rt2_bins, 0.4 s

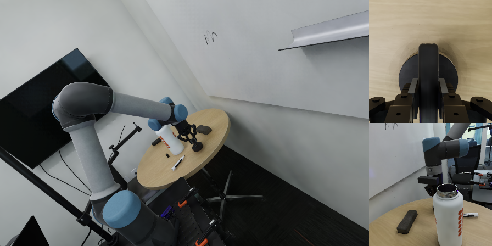R 542 -120 68, 0 1 -100, 43 -90 0, 17. Camera -391 -524 578, 86 35 -36, 11 -83 -55

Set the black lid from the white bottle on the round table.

0 128 128 132 128 128 128 62
